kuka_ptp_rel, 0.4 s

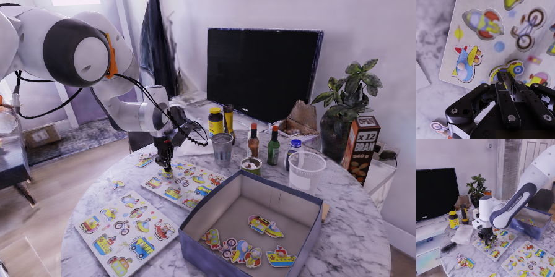R joints 7 52 15 -93 -20 143 -82, 630 242 36, 0 0 -100, -91 -41 0, 12. Camera 147 -421 599, 66 58 -48, 64 -77 -6

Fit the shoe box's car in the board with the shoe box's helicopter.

PTP_REL {A1 0.11, A2 0.48, A3 -0.12, A4 0.17, A5 -0.12, A6 0.32, A7 0.10}
GRIP(0.5)
